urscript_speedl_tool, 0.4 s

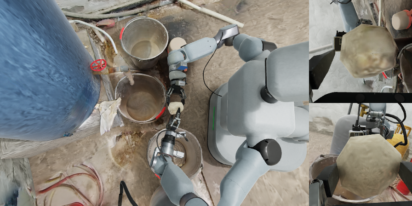R 115 1035 226, -4 -1 -100, -93 -37 4, 78. L 117 1037 211, 26 18 95, -25 96 -11, 97. Camera 1516, 0 97 24, 100 0 0

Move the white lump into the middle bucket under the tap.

speedl(in_tool([-0.036, 0.022, -0.075, 0.05, -0.34, -0.05]), a=5) # right
rq_move(162) # right
speedl(in_tool([-0.022, 0.017, -0.098, -0.23, -0.20, -0.10]), a=5) # left
rq_move(8) # left
